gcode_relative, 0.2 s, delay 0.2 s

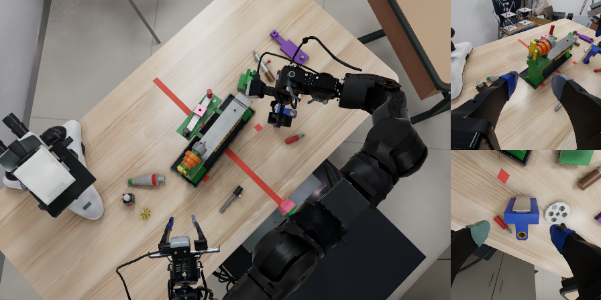R 274 -167 112, 2 2 -100, 57 -82 0, 80. L 219 238 220, 76 -61 -24, -63 -78 0, 44. Camera 67 239 1402, 17 -16 -97, -69 -72 0

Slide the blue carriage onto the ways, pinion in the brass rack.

T1 G91 G1 X-0.1 Y-0.5 Z0.0 A0.0 B0.0 C0.0 S80.0
T2 G91 G1 X0.0 Y0.0 Z0.0 A0.0 B0.0 C0.0 S44.4
